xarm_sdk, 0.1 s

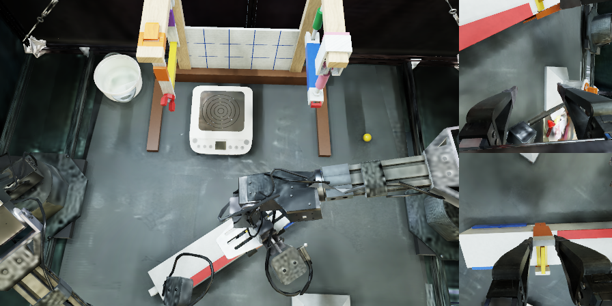R -90 -33 105, -20 -16 -97, -58 81 -2, 28. L -225 5 75, 43 -64 -63, 6 -68 73, 59. Camera -183 23 836, 36 2 -93, 5 -100 0
right.set_servo_cartesian([-90.1, -32.7, 105.1, -179.0, -14.8, -144.6])
right.set_gripper_position(398)
left.set_servo_cartesian([-225.2, 5.1, 75.1, 130.9, -14.9, 21.4])
left.set_gripper_position(835)

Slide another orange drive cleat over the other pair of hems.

right.set_servo_cartesian([-89.4, -32.7, 100.7, -179.2, -14.6, -144.6])
right.set_gripper_position(216)
left.set_servo_cartesian([-225.3, 5.1, 75.3, 130.8, -14.9, 21.4])
left.set_gripper_position(850)
